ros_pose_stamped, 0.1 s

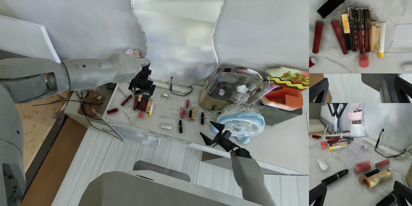R 427 -155 94, 48 87 -6, 88 -48 0, 89. L 508 242 156, -17 1 -99, -1 -100 -1, 89. Base. Head 15 66. Camera 142 72 931, 39 10 -92, 26 -96 0
right_pose: {position: {x: 0.4265, y: -0.1552, z: 0.0936}, orientation: {x: -0.626, y: -0.371, z: -0.591, w: 0.348}}
right_gripper: {position: 0.0888}
left_pose: {position: {x: 0.5082, y: 0.2419, z: 0.1559}, orientation: {x: -0.996, y: 0.005, z: 0.086, w: 0.004}}
left_gripper: {position: 0.0888}
base: {forward: 0.0000, left: 0.0000, turn_left: 0.000}
head: {pan: 0.266, tilt: 1.153}

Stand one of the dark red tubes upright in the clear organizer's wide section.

right_pose: {position: {x: 0.4274, y: -0.1557, z: 0.0958}, orientation: {x: -0.627, y: -0.369, z: -0.592, w: 0.345}}
right_gripper: {position: 0.0891}
left_pose: {position: {x: 0.5082, y: 0.2419, z: 0.1559}, orientation: {x: -0.996, y: 0.005, z: 0.086, w: 0.003}}
left_gripper: {position: 0.0860}
